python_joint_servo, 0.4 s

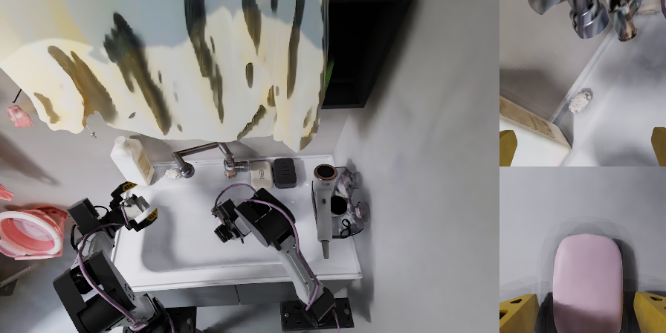R joints 37 136 59 14 -2 -4, 342 37 -124, 34 30 -89, 67 -74 0, 65. L joints 34 84 38 1 62 76, 341 284 150, 77 -55 -34, -63 -56 -53, 94. Camera -92 -38 985, 54 -2 -84, -5 -100 -1
right.servo_j([0.652, 2.378, 1.035, 0.251, -0.036, -0.075])
right.gripper.move(0.065)
left.servo_j([0.593, 1.468, 0.663, 0.010, 1.076, 1.332])
left.gripper.move(0.094)

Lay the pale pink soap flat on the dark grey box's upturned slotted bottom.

right.servo_j([0.649, 2.383, 1.051, 0.261, -0.033, -0.058])
right.gripper.move(0.062)
